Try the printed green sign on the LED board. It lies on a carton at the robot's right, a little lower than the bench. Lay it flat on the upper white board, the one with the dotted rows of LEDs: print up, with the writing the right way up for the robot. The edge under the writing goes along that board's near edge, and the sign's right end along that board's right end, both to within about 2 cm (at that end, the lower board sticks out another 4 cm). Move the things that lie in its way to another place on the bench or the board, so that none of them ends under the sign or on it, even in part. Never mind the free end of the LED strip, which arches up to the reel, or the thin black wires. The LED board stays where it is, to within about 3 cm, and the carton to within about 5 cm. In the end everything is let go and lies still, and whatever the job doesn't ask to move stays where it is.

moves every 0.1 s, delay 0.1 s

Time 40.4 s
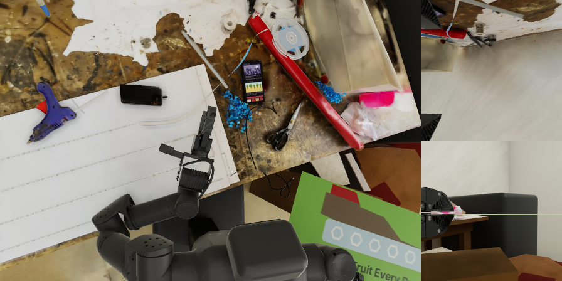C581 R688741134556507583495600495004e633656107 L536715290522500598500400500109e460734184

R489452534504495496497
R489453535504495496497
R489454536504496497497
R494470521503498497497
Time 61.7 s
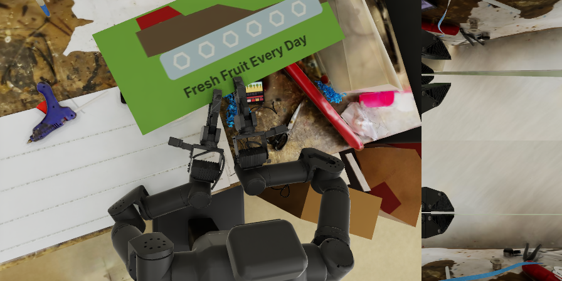C581 R556713309480503598502600498004e635716228 L540714298514501599500400501036e472738190

R501488501504500501497 L501499504
R502488501504500501497 L501499504
R501489501504500501497 L501499504
R502490501503501501497 L501499504
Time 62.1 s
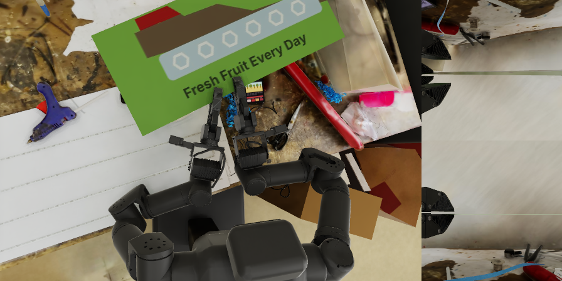C581 R556713309480502598502600498004e635715228 L540713299514501599500400501036e473738191

R501489501503501501497 L501499504
R501489501503500501497 L501499504
R500488500504500501497 L501499504
R501488501504500501497 L501499504
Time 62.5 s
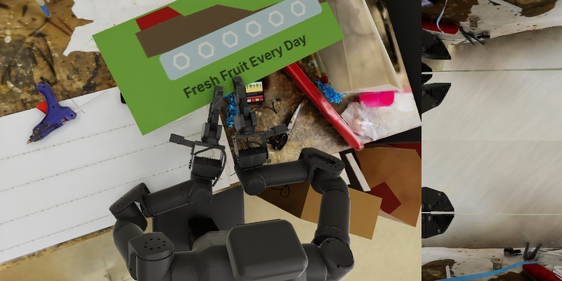C581 R556713309480503598502600498004e635715228 L541713301514501599500400501036e473738192

R501489501504500501497 L501499504
R501490501503500501497 L501499503
R502489501503501501497 L501499502500500500465
R502489501503501501497 L500499501500500500465
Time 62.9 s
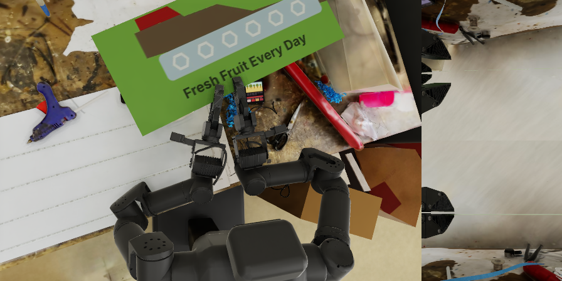C581 R556714309480503598502600497004e635715228 L541713302515501599500400501026e474738193

R501488501504500501497 L500500501500500500475
R500489501504500501497 L500499501500500500493
R500491500
R500491500
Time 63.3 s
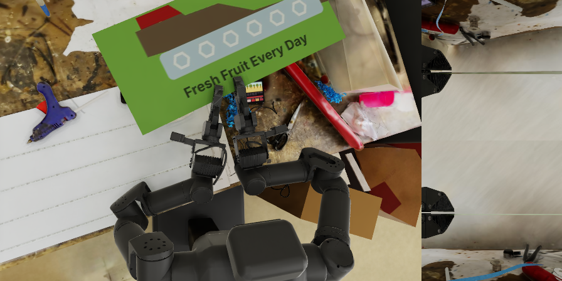C581 R556713309481502598502600498004e635715228 L541713302515502599500400502004e474738193

R500491500
R500491500
R500491500
R500492500
R500494500
R500495500
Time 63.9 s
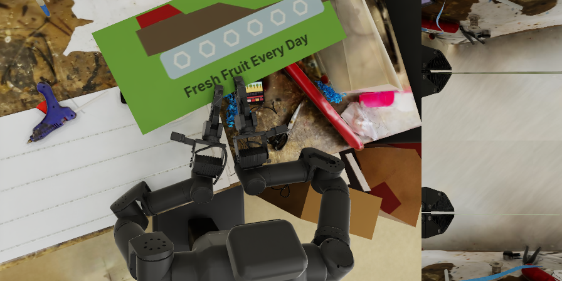C581 R556712309481501598501600500004e635715228 L541712302515501599500400501004e474738193

R499495500
R499495500
R499495500
R500497500501500501540
R500499500501500502540
R513499494500500501540e514509482
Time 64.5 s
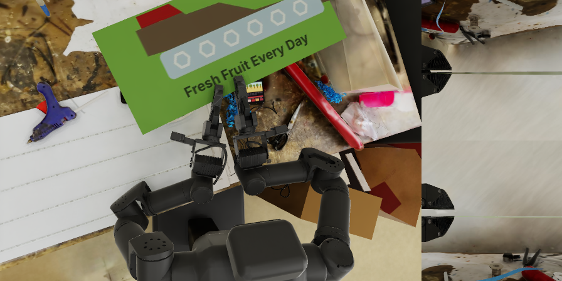C581 R557710309481498598500600503031e637716226 L541713302515502599500400502004e474738193

R526500488498499500540e528507474 L499497500
R537502486497501500540 L499496500
R528505490497501500537 L499496500
R526506492497501499533e523501477 L500495500
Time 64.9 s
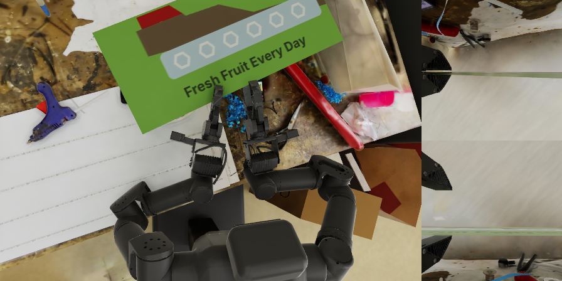C581 R566706304481496598499600504079e646717219 L541714302515503599501400503004e474738193

R532505493497501499522e528499471 L500494500
R539506493496502500512 L500495499
R528506494496501500500 L500495499
R526504495496501499500 L500494500
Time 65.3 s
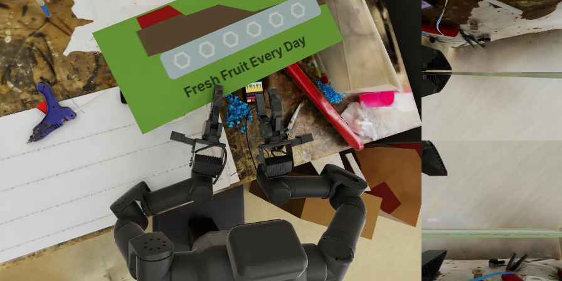C581 R578704302482496598499600504101e656714210 L541714302515503599501400503004e474738193

R532503496497502499500e525489475 L500494500
R538501496497502499500e528485471 L500494500
R528507496496502499500 L500494500
R528504496497502499500 L500494500
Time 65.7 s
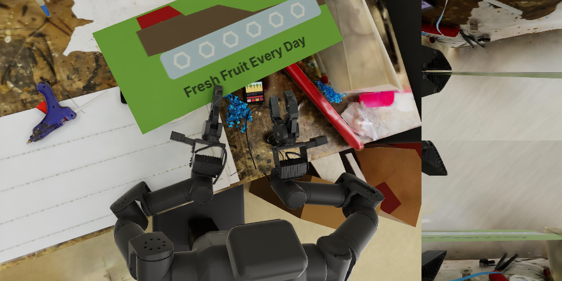C581 R589702301483496599499600503101e664709203 L541714302515503599501400503004e474738193

R532503495497501500500 L500494500
R538500495497502499500 L500495500
R527502496497502499500 L500496499
R526502496497501499500 L500498499
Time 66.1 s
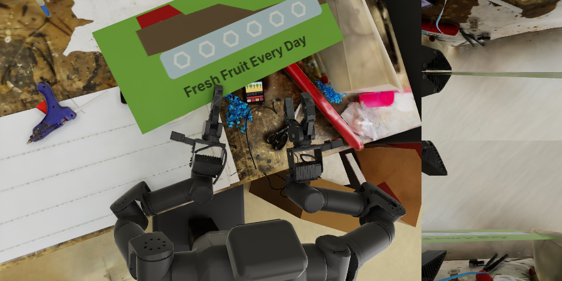C581 R602699299486496599499600504101e675697194 L541713302515502599501400502004e474738193

R532503495497501500500
R538498494498502499500
R526501496497502498500
R525499496498502498505
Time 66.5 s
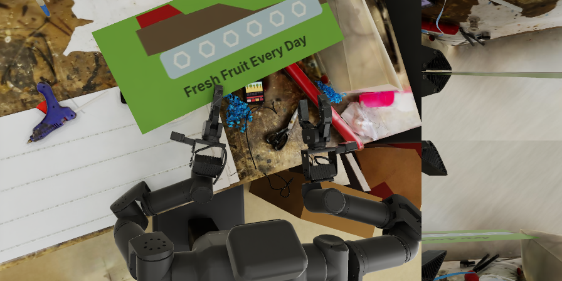C581 R614696298488496599499600504101e681680188 L541713302515502599501400502004e474738193

R523504496497501498505e506448494
R524499496498501498500e504460483
R532497496
R534497497498503501500e502484462
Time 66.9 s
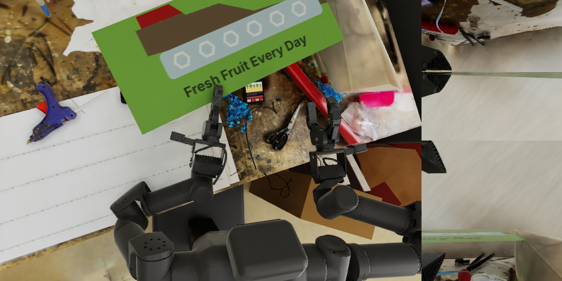C581 R618697297486498599501600502106e683667184 L541713302515502599500400502004e474738193

R541496497499505501500e501486458
R540497496499505502500e500490460
R531499497498504501500
R521503498497502500500
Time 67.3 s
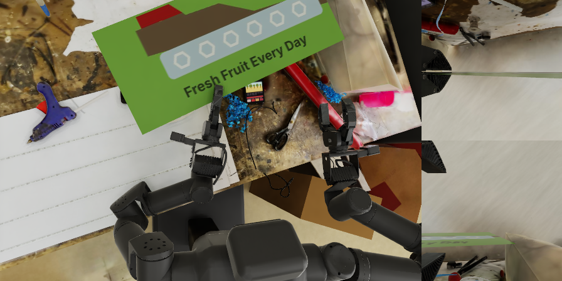C581 R629693296489497599500600503106e683662174 L541713302515502599500400502004e474738193

R518506498497502500500
R516506498497502500500
R514506498497502501500e499507486
R514506499498502501500e499511486
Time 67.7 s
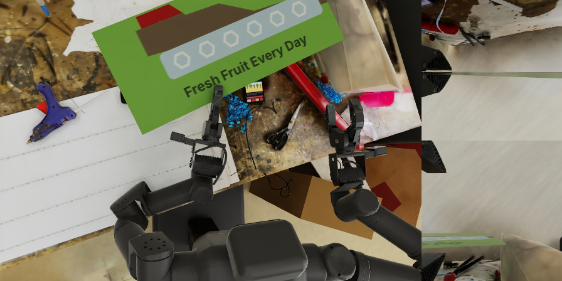C581 R634693295490498599500600502106e683660167 L541713302515502599500400502004e474738193

R514505499498502501500
R513505498497502500500
R511506498498502500500
R508506499e499507494
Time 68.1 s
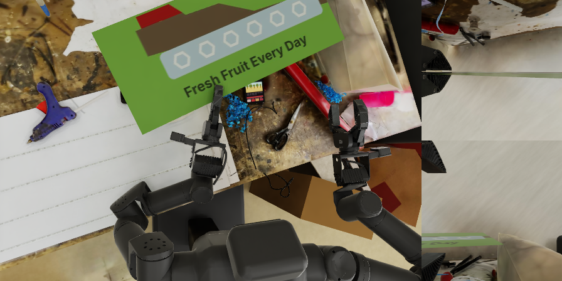C581 R637692295490497599500600503106e682662163 L541713302515502599500400502004e474738193

R506508499497502501500e499507496
R505507499497502502500
R504507499497501501500
R503508499
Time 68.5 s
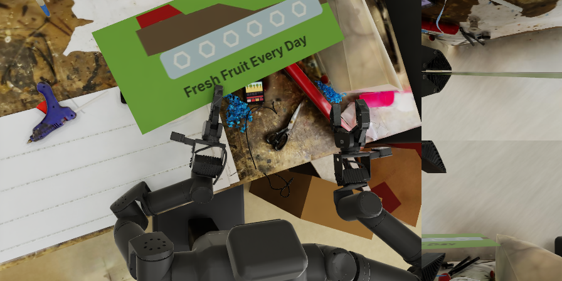C581 R637692295491497600500600503106e682664162 L541713302515502599500400502004e474738193

R504508499
R505507499
R505507499
R505508499
R505508499
R505508499
R504508499
R505508499
R504506499
R504506499
R503506499
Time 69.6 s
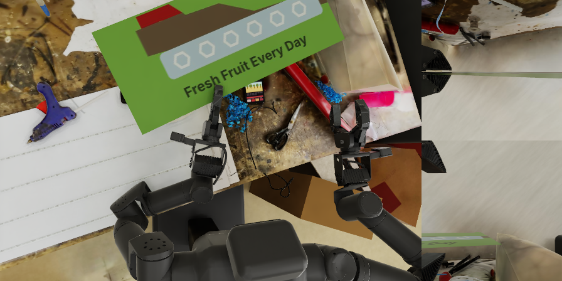C581 R638692295491498600500600502106e682664162 L541713302515502599500400502004e474738193

R503506499
R503506499
R503506500
R503506500
R502506499
R502506499
R502506499
R502506499
R502506499
R502506499 Le502501498
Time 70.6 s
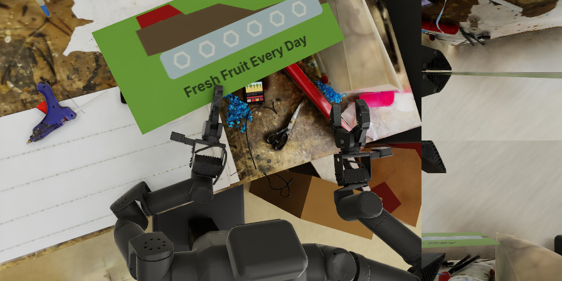C581 R638692295491498600500600502106e682664162 L541713302515502599500400502004e474738192

R501504499 L498501500501499499497e502502493
R501503500 L494502499e502504487
L490505499501499499497e502505479
L487509497501500498497e502505470
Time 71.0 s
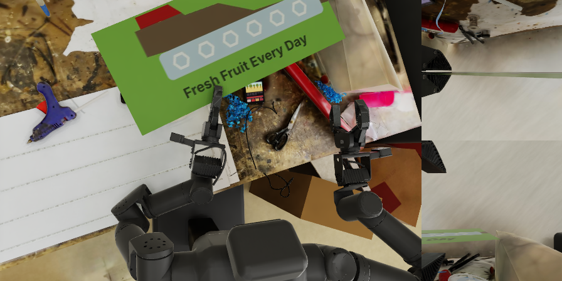C581 R638693295491499600500600501106e682664162 L540714301514500599499400500004e475739187

L483511495501499497497e503505464
L478514493501498498497e504503458
L474516491501498498497e504501453
L469520487501498498497e504497447
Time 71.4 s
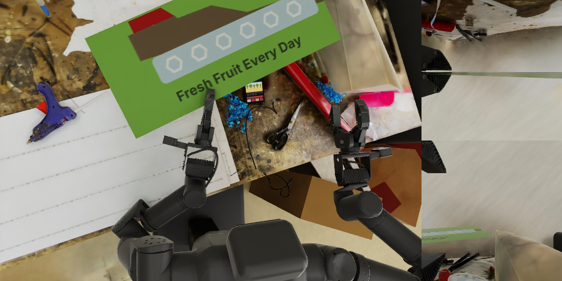C581 R638693295492499600500600501106e682664162 L533717298514495599496400496004e476740171

L464522482502498499497e503492443
L462524476502498500497e503487440
L459525470501498501497e503481439
L459525464501498502497e503474438
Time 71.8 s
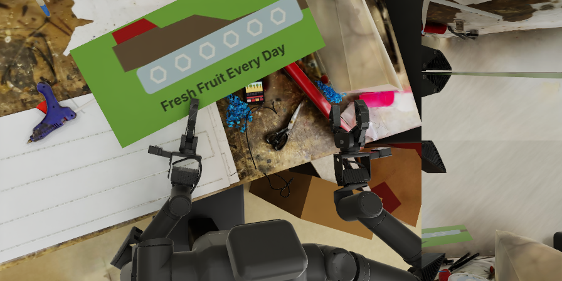C581 R638693295492499600500600501106e682664162 L520724289512490599496401490004e478735148

L459523457501499503497e503467439
L461520452500501503497e502461441
L464517447500502504497e501455445
L467512444500503504497e501450449
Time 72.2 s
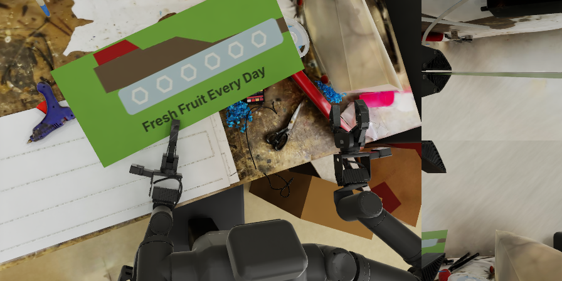C581 R638694295492499600500600501106e682664162 L505730270514486598500401486004e480720126

L472508442499505504497e501446455
L477503441498506504497e501443461
L481498442497507503497e501442467
L486495445497508502497e501443474
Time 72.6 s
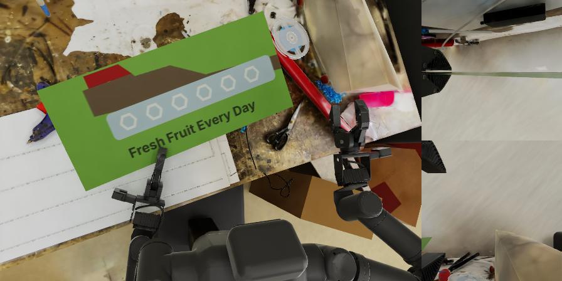C581 R638694295492499600500600501106e682664162 L497731246525487596504401486004e480699110

L489491449497508501497e501445481
L492489455496507500497e501448486
L495488461496507500497e501453490
L497488467496506499497e500459494
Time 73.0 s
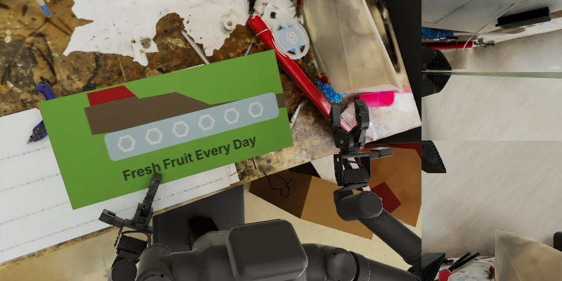C581 R638694295492499600500600501106e682664162 L495726227536491593504401489004e481679103

L497489474496505499497e500467497
L498491482497503499497e500476499
L498494490e500486500
L498497497e499495500
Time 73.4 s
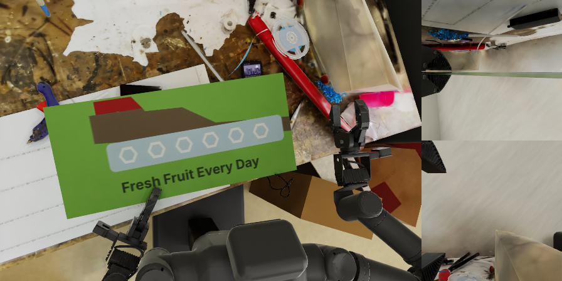C581 R638694295492499600500600501106e682664162 L495723219541494591503400492004e481669102

L499498500
L499498501
L499498501
L499498501
L499498501
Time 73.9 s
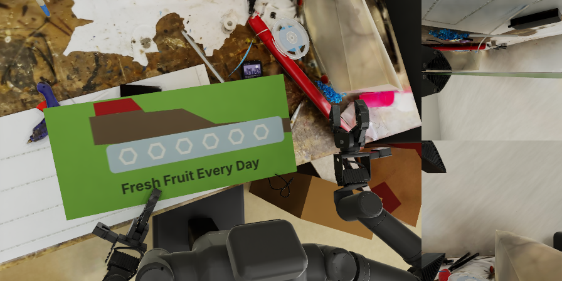C581 R638694295492499600500600501106e682664162 L495723219541494591503400492004e481668102

hold
L496502499e495501501
L490509493499499498497e492502502
L481520485499498497497e490503502
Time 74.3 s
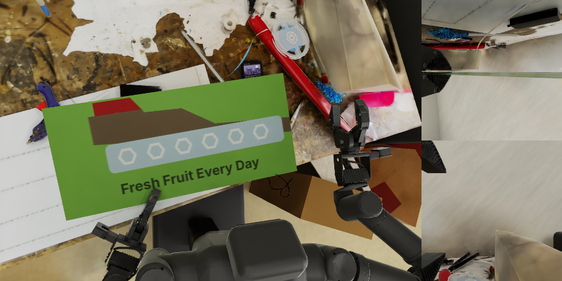C581 R638694295492499600500600501106e682664162 L493724218541494591502400492004e480668102

L473529477498497496497e487505503
L467535471498496497497e485506504
L463539464497495498497e483506505
L460540458497495498497e481506506
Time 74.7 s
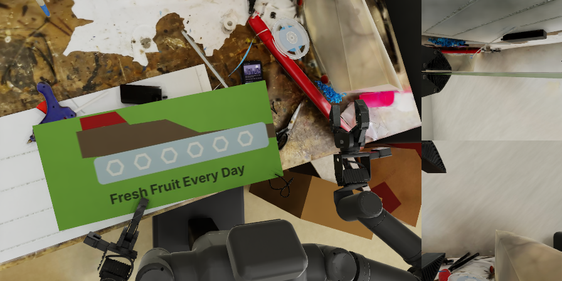C581 R638694295492499600500600501106e682664162 L481736206536493593499400493004e474670104

L459539453496496498497e480507507
L459535451496497500497e481507508
L461530451496497501497e482507508
L463524453497498501497e483507508
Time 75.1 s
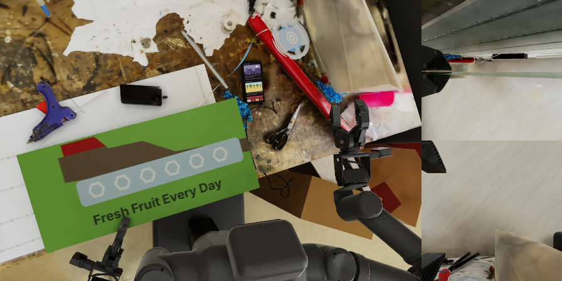C581 R638694295492499600500600501106e682664162 L467748189532496595498400496004e468671106

L468519457497499501497e484506508
L473513465497499502497e487504507
L480508473498499502497e491503505
L487505484e494502503
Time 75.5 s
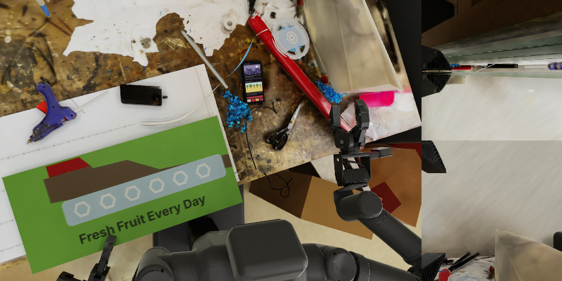C581 R638694295492499600500600501106e682664162 L455754173531499595500400499004e462673108

L494503493e497501502
L498501498
hold
hold
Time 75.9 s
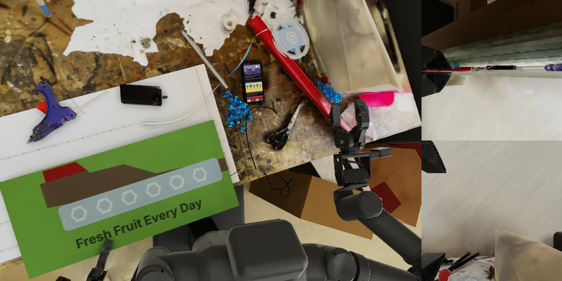C581 R638694295492499600500600501106e682664162 L453755170530500595500400500004e461674109

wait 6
L499503500
L499505500
L499506500
L499505500
L499505500
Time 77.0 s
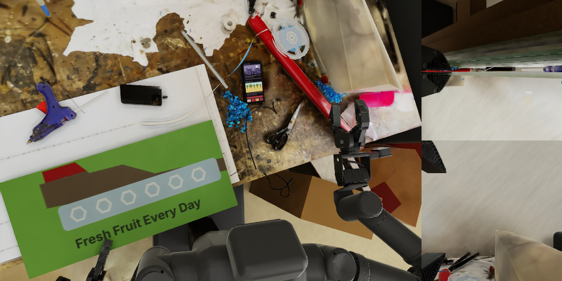C581 R638694295492499600500600501106e682664162 L452757170530500595500400500004e460676110

L500505500499501500497
L500504500
L500504500
L500505500
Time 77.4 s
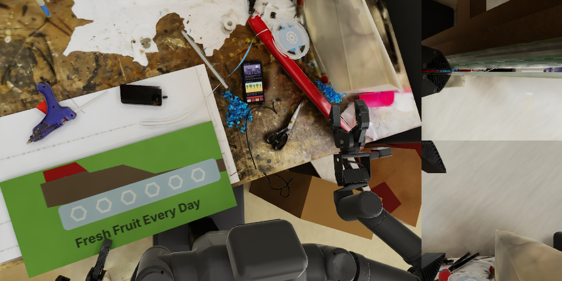C581 R638694295492499600500600501106e682664162 L452758170531500595500400500004e460677110

L500505500
L500504501
L500503501
L500503500
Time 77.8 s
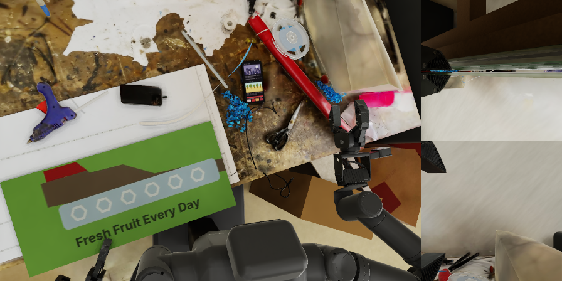C581 R638694295492499600500600501106e682664162 L452759170531501595500400501004e460678110

L500504500
L500504500
L500503500
L500503500
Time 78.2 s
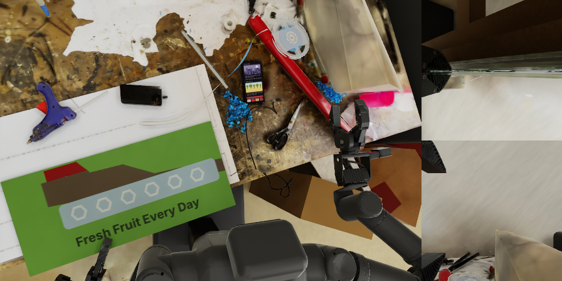C581 R638694295492499600500600501106e682664162 L451760170531501595500400501004e460680111

L500503500500500500523e504504498
L501502500499500500523e504503498
L500502500499500500519
L500503499499500501508
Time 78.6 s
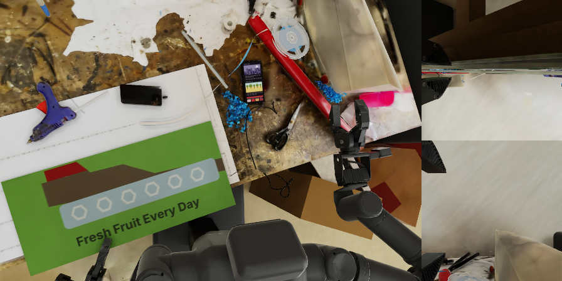C581 R638694295492499600500600501106e682664162 L451760170530499595499400499024e460681110

L500503499
L500504499
L500504499
L500504499
L500504499
L500504499
L500503499
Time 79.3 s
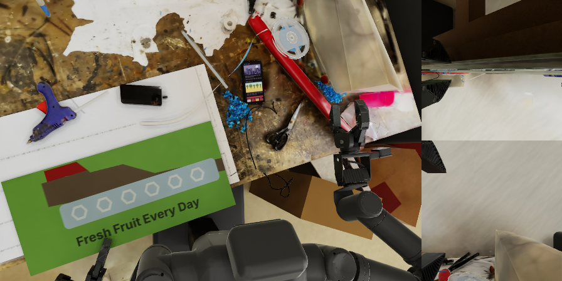C581 R638694295492499600500600501106e682664162 L451761170530500595500400500026e461681110

hold
hold
hold
hold
L505500498499498500511
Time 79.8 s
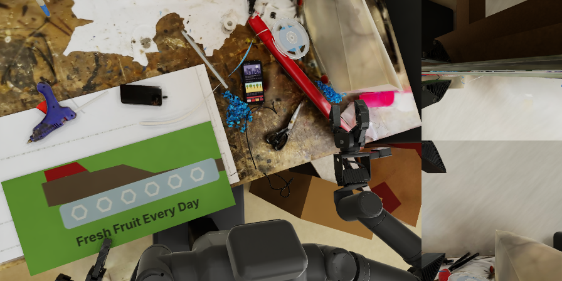C581 R638694295492499600500600501106e682664162 L451761170530500595500400500026e462680110

L511499495500496499511
L514498494500495499509
L515499494500495499500
L515498494500495499500
